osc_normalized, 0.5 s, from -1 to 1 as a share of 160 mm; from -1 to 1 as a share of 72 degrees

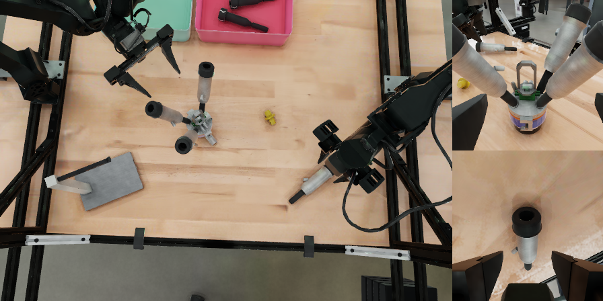R -183 -262 61, -35 30 -89, -76 -64 8, 51. L -10 135 145, -69 -67 -26, -70 72 0, 79. Camera -309 -16 884, 20 0 -98, 4 -100 0

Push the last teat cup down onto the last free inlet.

[-0.054, 0.049, -0.138, 0.000, 0.000, 0.000, -0.32, 0.000, 0.000, 0.000, 0.000, 0.000, 0.000, -0.99]
